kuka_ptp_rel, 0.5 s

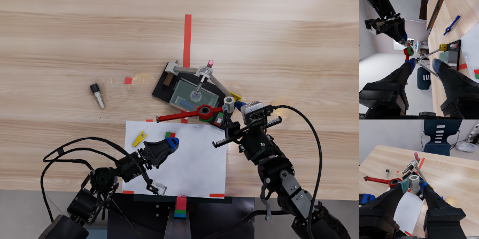R joints 6 48 -22 121 53 -17 -41, 326 -96 256, 73 42 -53, 39 -90 -17, 24. L joints 11 -39 29 96 57 16 -32, 236 29 190, 50 -86 -9, -16 1 -99, 38. Camera 222 20 1209, 7 0 -100, 4 -100 0

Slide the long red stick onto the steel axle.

R: GRIP(0.0)
L: PTP_REL {A1 6.32, A2 -8.09, A3 -9.01, A4 20.23, A5 -19.99, A6 -23.95, A7 12.69}
L: GRIP(41.6)
